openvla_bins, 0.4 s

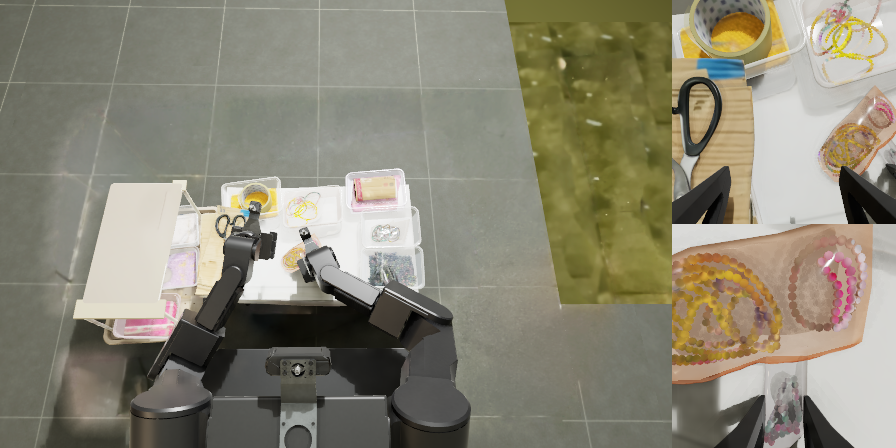R -54 127 1352, -9 22 97, 91 -39 17, 23. L -202 39 1247, 8 -12 99, 99 16 -6, 68. Camera 1311, 1 -38 -92

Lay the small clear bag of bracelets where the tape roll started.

128 130 125 127 129 128 51 128 128 128 128 128 128 174
